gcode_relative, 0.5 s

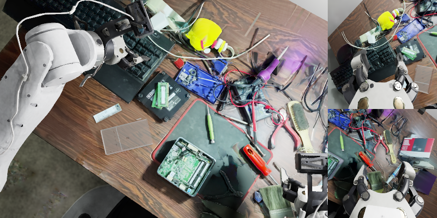R 428 -222 133, 66 28 -70, 51 -85 14, 92. L 479 262 154, 68 -24 -70, -53 -81 -24, 76. Camera 221 20 894, 20 13 -97, 54 -84 0

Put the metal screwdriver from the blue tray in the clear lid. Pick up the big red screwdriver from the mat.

T1 G91 G1 X-11.0 Y11.3 Z-21.6 A-5.1 B3.7 C12.7 S74.3
T2 G91 G1 X12.3 Y-49.8 Z-30.4 A8.5 B4.0 C-9.0 S46.8
